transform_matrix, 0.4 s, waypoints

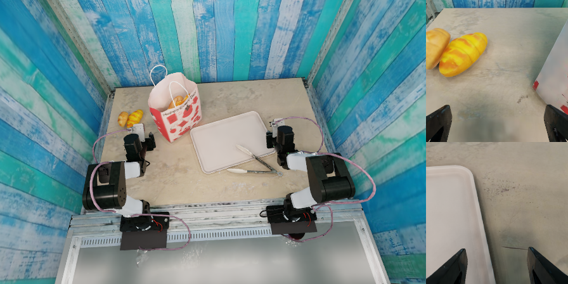R 363 -286 71, 85 -3 -52, 4 -99 13, 47. L 376 329 87, 90 9 -43, 8 -100 -3, 73. Camera -190 11 980, 49 -1 -87, -5 -100 -2
right matrix: 0.522 0.041 0.852 0.363 0.128 -0.991 -0.031 -0.286 0.843 0.125 -0.523 0.071; gripper: 0.047
left matrix: 0.428 0.083 0.900 0.376 0.009 -0.996 0.087 0.329 0.904 -0.029 -0.427 0.087; gripper: 0.073

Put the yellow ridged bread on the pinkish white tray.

right matrix: 0.636 0.486 0.599 0.286 0.521 -0.844 0.132 -0.260 0.569 0.228 -0.790 0.094; gripper: 0.036
left matrix: 0.779 -0.131 0.614 0.434 -0.158 -0.987 -0.010 0.378 0.607 -0.090 -0.790 0.096; gripper: 0.072
